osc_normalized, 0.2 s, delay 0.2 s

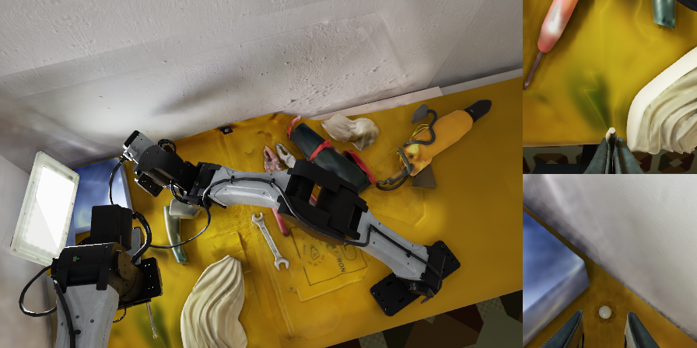R 542 63 54, 77 35 -53, 41 -91 -1, 26. L 267 171 147, -6 2 -100, -30 -95 0, 5. Camera 106 14 950, 28 -18 -94, -54 -84 0

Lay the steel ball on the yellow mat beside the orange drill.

[-0.001, -0.002, -0.002, 0.000, 0.000, 0.000, 0.46, 0.001, 0.000, 0.002, 0.000, 0.000, 0.000, 1.00]
